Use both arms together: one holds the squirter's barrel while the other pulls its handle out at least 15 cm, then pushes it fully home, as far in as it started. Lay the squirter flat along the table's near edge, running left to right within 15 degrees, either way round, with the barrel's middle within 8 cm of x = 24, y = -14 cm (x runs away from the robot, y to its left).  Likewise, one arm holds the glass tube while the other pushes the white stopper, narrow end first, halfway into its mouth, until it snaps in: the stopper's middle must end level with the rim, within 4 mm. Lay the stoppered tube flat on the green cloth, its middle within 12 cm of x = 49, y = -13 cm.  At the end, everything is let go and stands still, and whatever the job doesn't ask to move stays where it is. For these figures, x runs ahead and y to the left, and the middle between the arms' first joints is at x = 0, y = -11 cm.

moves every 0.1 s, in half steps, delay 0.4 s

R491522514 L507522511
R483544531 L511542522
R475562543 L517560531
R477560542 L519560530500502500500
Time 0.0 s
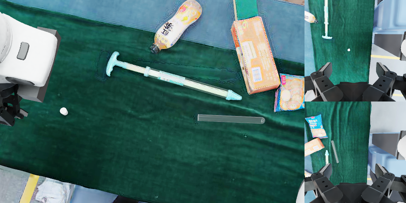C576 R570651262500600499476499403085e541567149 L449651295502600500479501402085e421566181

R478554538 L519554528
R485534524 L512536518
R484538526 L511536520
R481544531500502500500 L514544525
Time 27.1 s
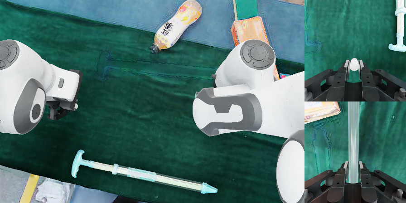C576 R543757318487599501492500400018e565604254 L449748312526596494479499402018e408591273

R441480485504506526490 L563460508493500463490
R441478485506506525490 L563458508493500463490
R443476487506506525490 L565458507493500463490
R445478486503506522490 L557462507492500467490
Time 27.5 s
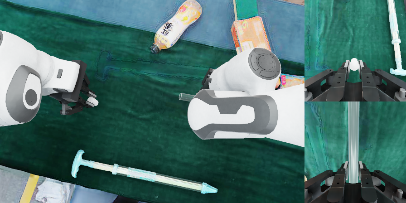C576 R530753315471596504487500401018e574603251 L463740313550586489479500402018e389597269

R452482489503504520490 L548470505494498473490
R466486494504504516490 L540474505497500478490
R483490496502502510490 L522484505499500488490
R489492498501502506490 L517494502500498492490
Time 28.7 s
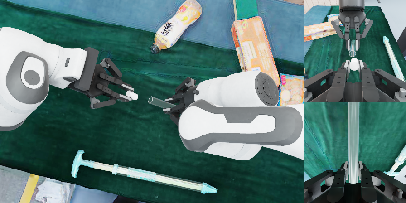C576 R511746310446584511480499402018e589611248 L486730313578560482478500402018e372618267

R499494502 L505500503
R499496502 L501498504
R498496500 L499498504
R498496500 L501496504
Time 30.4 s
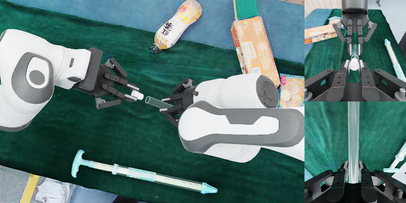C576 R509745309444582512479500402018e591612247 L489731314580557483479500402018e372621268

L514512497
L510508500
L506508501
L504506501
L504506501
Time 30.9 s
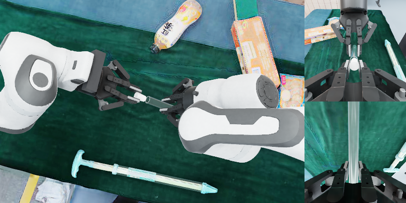C576 R509745309444582512479500402018e591612247 L491732313581557483479500402018e372623269

L506506501
L506508501
L506508501
L508510500
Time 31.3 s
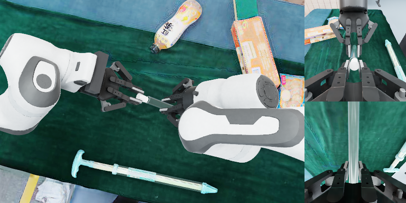C576 R509745309444582512479500402018e591612247 L492733312581557483479500402018e373623270

L512512499
R496498501 L514514499
R492496502 L516516498
R490494502 L518516498
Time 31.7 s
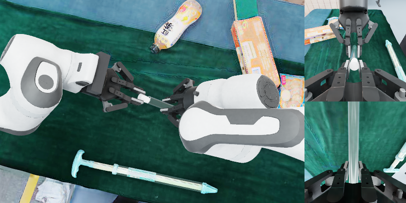C576 R510745309444582512479500402018e591612247 L493733312581557483479500402018e373624271

R488494503 L514514499
R484492502 L512512497
R482490502 L510510498
R482490502 L510510498
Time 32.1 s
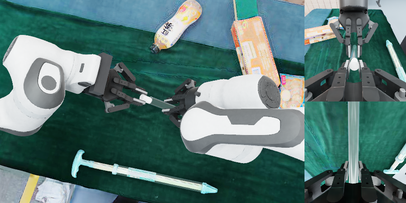C576 R511746309445582512479500402018e591612247 L494734312581557483480500402018e374625271

R482490502 L510510498
R482490502 L510510498
R482490502 L510510498
R484490502 L510510498
R484490500 L510510498
R486494501 L510510498
L506506499
L504504499
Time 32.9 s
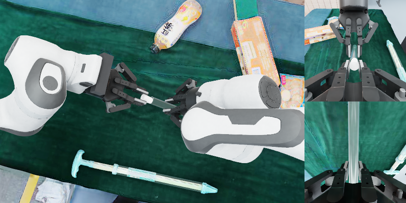C576 R511746309444582512479500402018e591612247 L494735312581557483480500402018e374625272

R496500501
R496500501
hold
hold
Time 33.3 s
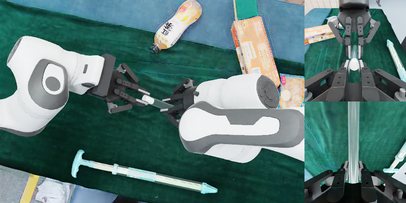C576 R509745309444582512479500402018e591612247 L495736312580557483479500402018e375626273

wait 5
L504502499500500502524
L504502499500500502524
L504502499500500500524
R508504500 L498500500498500500517
R514506499 L493498504500500500508
R504502499 L494498501
R500500498
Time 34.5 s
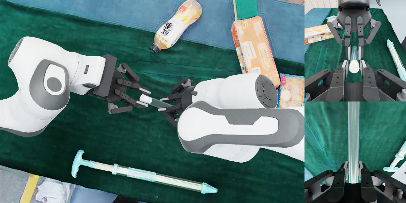C576 R507744310443581512479500402018e591612247 L496736312580557483479500402034e375626273

hold
hold
hold
hold
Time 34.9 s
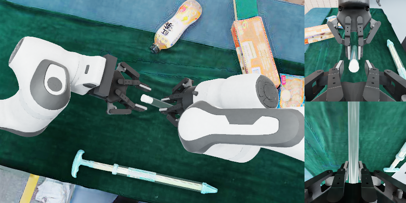C576 R508745309444582512479500402018e591612247 L496736312580557483479500402042e376626273

hold
R502510500498500492490 L479484505
R502520500496500484490 L459472510
R499530502496500476490 L441460512
R495534505496500472490 L440458508
R500536502496500474490 L448462508
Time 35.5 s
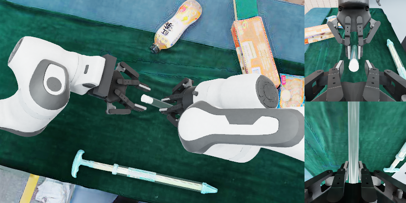C576 R509746309445582511479500402018e587611248 L495735312580557483479500402042e374624271

R505540503495500470490 L449462510
R507546503494502464490 L447462512
R501532504494500475490 L467474508
R493530504496500474490 L478482503
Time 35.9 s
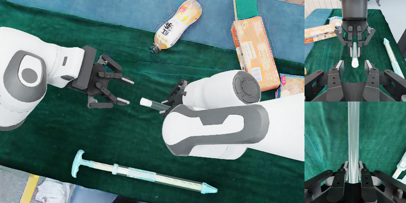C576 R509752309460591508480500402018e570606253 L482727315580558483479500402042e369617263

R513540501493500471490 L488486503
R514532505496500476490 L487488505
R487526505498500484490 L490494502
R508528500496500484490
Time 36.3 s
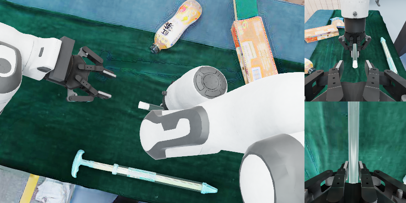C576 R508759309478597504479499402018e548605255 L474722316580557483479500402042e366612257

R515532503495500481490 L506502501
R493524504500500490490 L503502503
R497518503
R509518502500500498490
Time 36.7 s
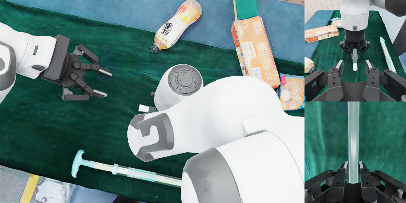C576 R511765309494600501479500402018e534607255 L472720316580558483479500402042e366611256

R507518503
R495516503
R496516501
R502512501
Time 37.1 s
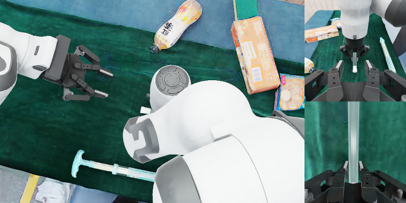C576 R511769309499600500479500402018e528611255 L473720317580557483479500402042e366611256

R502506501501500498524
R499500502500500498524
R499500502500500498524
R500502502500500500515
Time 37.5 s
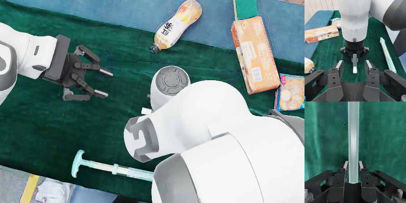C576 R511772309499600500479500402018e527613256 L473720317580557483479500402042e366611256

R502502500500500500505
hold
hold
hold
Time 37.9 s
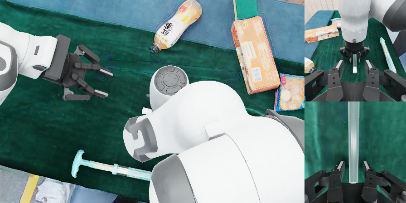C576 R510772309500600500479500402042e527613256 L473720317580557483479500402042e366611256

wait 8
R500470500500500500505
R500442500500500500505
R501408498500500500509
R501402496500500498506
R503424493500500498507
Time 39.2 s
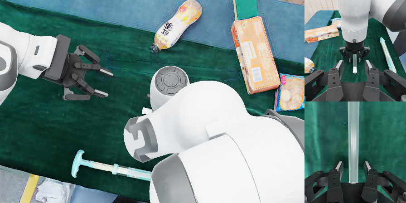C576 R510771309500600500479500402043e527610254 L473720317580557483479500402042e366611256

R503446493
R503478495
R503494497
hold
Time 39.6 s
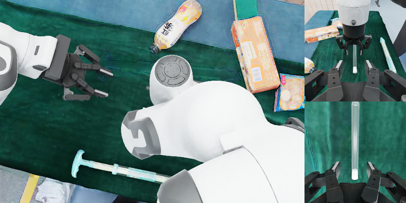C576 R510752310500600500479500402053e529599249 L473720317580557483479500402042e366611256

hold
hold
hold
hold
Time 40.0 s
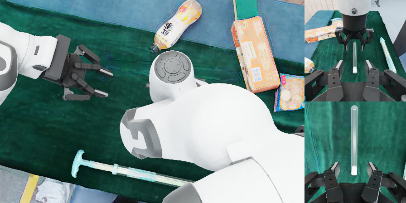C576 R510750309500600500479500402055e529595247 L473720317580557483479500402042e366611256

hold
hold
hold
hold
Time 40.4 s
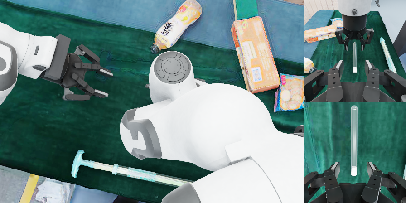C576 R510750309500600500479500402055e529595247 L473720317580557483479500402042e366611256

hold
hold
hold
hold
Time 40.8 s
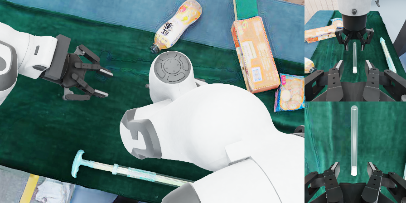C576 R510750309500600500479500402055e529595247 L473720317580557483479500402042e366611256

hold
hold
hold
